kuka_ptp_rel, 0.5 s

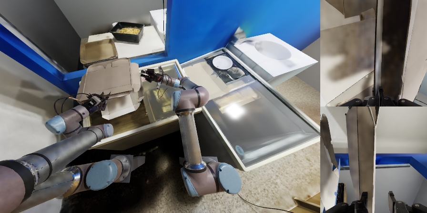R joints 99 -17 50 -257 -22 135, 676 178 223, 14 95 26, 0 -27 96, 36. L joints 100 -90 149 -206 -113 85, 447 416 201, 82 -25 -51, 56 19 81, 3. Camera 99 15 749, 46 2 -89, 2 -100 -1

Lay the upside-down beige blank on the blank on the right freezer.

R: PTP_REL {A1 1.82, A2 -0.77, A3 1.59, A4 2.39, A5 -1.25, A6 -3.37}
R: GRIP(36.4)
L: GRIP(0.0)
